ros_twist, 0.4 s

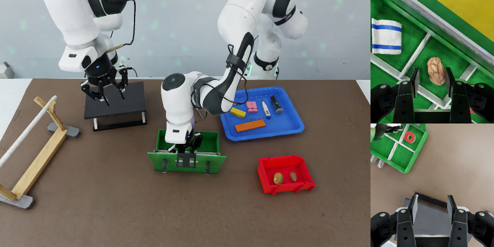R 508 -235 272, 7 17 -98, 45 -88 -12, 46. L 582 -3 25, 18 13 -98, 52 -85 -1, 39. Camera 1034 -25 847, -60 1 -80, 1 100 1

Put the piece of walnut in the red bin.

right_twist: {linear: {x: 0.000, y: 0.000, z: 0.000}, angular: {x: 0.00, y: 0.00, z: 0.00}}
right_gripper: {position: 0.047}
left_twist: {linear: {x: 0.000, y: 0.001, z: -0.002}, angular: {x: 0.01, y: -0.01, z: 0.00}}
left_gripper: {position: 0.040}
